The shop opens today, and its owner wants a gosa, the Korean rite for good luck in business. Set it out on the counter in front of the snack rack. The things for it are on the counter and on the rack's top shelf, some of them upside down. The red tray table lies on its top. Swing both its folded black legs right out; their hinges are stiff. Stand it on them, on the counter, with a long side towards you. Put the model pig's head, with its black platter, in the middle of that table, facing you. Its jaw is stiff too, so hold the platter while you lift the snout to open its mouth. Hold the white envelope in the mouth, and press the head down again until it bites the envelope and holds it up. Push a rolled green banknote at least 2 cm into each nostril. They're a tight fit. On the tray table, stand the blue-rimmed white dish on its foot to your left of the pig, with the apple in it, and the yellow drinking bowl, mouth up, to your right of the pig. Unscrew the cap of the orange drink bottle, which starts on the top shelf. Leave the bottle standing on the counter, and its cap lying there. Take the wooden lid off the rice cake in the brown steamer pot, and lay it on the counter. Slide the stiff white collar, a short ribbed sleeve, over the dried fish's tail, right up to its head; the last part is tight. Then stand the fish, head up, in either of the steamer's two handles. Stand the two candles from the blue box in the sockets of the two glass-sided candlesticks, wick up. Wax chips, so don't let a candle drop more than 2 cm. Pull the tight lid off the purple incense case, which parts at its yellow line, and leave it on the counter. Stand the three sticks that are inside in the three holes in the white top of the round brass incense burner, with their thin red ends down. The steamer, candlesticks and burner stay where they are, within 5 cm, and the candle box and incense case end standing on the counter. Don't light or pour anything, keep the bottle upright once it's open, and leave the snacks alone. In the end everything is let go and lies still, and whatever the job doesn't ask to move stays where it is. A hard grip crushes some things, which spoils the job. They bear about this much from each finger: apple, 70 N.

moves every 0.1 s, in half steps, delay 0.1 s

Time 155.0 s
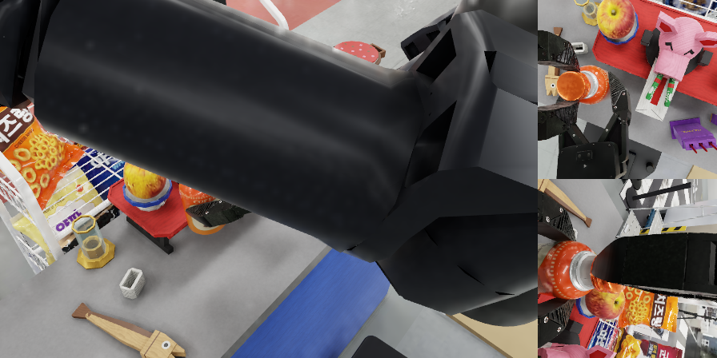C545 R467640380412545516515494599064e585603431 L473621379506600500593495465038e458523315

L500496503
L500496503
L500496503
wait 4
L501474501
L501450501
R545478517 L514462472501494507490
R590456537500502500490 L531490438503488511490e511446455
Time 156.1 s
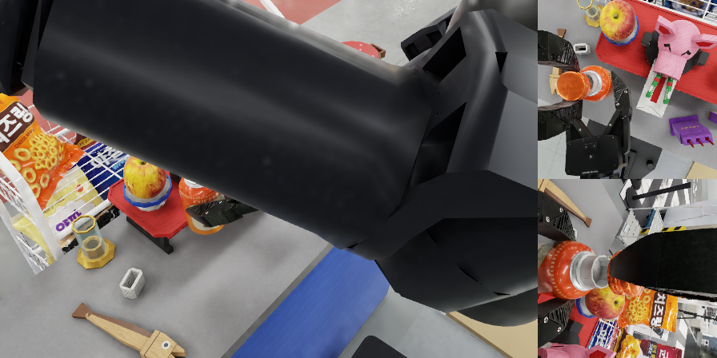C545 R468639381412545516515494599064e588602432 L474616378505600500594496465038e459521314

R609446544499504501490 L526550443499492507490e501480473
R607442537497504503490 L500592469497496506490
R607442537 L501616482
R609442538499504501490 L504620487
R610452543e626410516 L506620489
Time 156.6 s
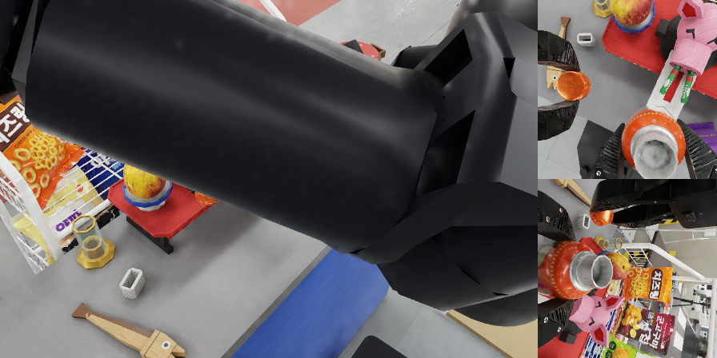C545 R495626393412544519519494598064e612587442 L477632371499600502595501470038e458523311

R612464544499504501490e632388505 L504620490
R606496561499506501490 L504620490
R600530567496504499490 L504620490e491594517
R586570578499506496490 L504618490e496596513
R572588581500506497490 L509614492
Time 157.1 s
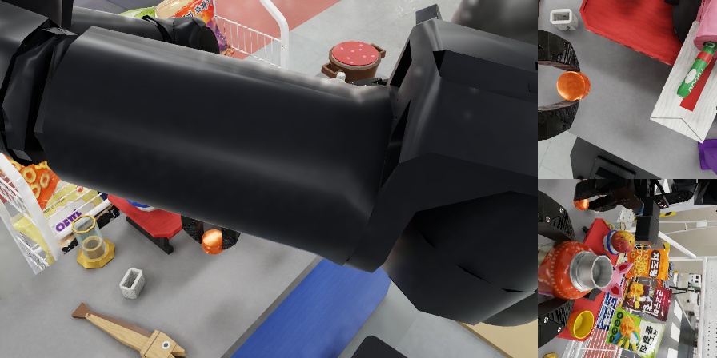C545 R520623408411541522522497597064e639561442 L476662371499600501595501470038e455542317

R566598584499506496490 L507592493
R565598585501506496490 L503576489
R562596585503506497490 L501548493
R561596581 L503530492
R562594582499504499490 L501518499
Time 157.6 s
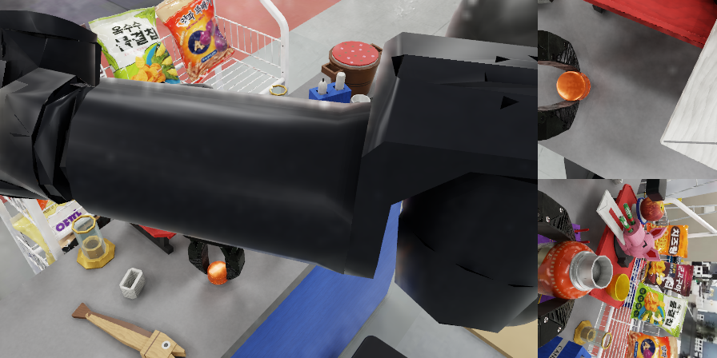C545 R535645429412541525526497597064e642558441 L477680370500600501595500470038e456555320

R562594585499506499490 L500516497
R541576552 L501512496
R517558520 L501506496
R503534500 L501506496499500499523
R504524501 L501506496499500499523
